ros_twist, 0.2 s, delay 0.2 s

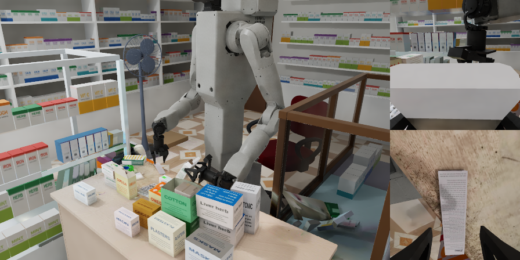R 391 -81 54, 1 0 -100, 98 -22 1, 51. L 336 164 110, 44 -88 18, -90 -44 0, 69. Base. Head 0 66. Camera 1055 1335 813, -51 -79 -34, -84 54 0

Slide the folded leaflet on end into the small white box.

right_twist: {linear: {x: 0.018, y: 0.017, z: -0.022}, angular: {x: 0.03, y: -0.05, z: -0.04}}
right_gripper: {position: 0.052}
left_twist: {linear: {x: 0.000, y: 0.000, z: 0.000}, angular: {x: 0.00, y: 0.00, z: 0.00}}
left_gripper: {position: 0.066}
cmd_vel: {linear: {x: 0.000, y: 0.000}, angular: {z: 0.00}}
head: {pan: 0.00, tilt: 0.00}
